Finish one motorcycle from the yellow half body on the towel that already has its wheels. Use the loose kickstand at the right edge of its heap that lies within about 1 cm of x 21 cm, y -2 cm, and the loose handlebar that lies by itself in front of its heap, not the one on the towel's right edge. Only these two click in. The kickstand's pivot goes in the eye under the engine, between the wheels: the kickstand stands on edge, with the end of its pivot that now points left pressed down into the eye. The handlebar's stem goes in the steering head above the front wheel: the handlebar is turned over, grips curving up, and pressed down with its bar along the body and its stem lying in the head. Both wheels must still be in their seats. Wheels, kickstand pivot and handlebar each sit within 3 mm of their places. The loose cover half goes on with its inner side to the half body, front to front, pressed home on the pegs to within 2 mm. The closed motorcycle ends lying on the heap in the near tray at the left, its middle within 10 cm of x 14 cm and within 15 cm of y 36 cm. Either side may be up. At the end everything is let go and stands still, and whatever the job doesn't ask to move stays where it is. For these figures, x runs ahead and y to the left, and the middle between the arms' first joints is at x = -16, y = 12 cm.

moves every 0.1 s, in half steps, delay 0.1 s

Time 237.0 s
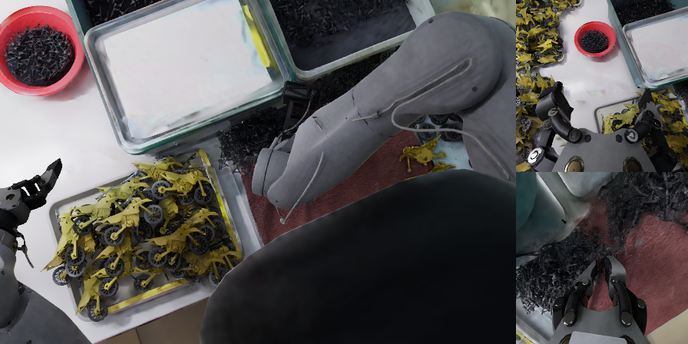C582 R522730310520584550597490479013e553615301 L399683286489556582599500512121e457680184

R504502501
R504500501
R504500501
hold
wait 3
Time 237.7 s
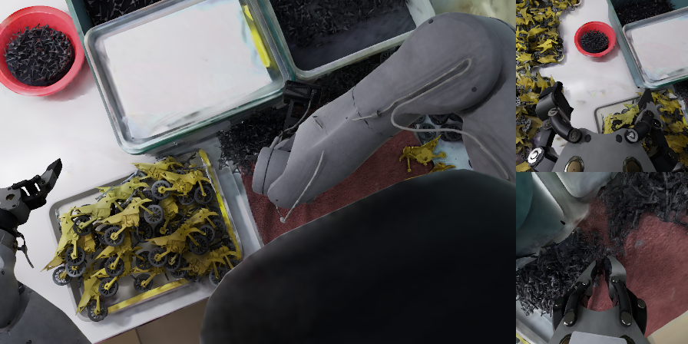C582 R522730310520584550597490479013e553615301 L399683286489556582599500512121e457680184

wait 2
R502500501
hold
R504500501
hold
R502502501
R500502500
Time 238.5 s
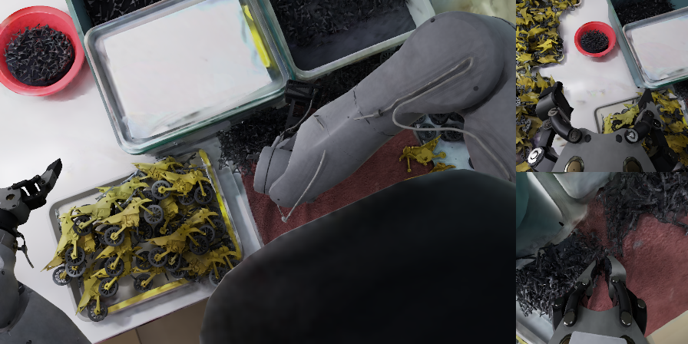C582 R523730310520584550597489479013e554615301 L399683286489556582599500512121e457680184

R499504502
R499504502
R501504503
R501504503
R501506503
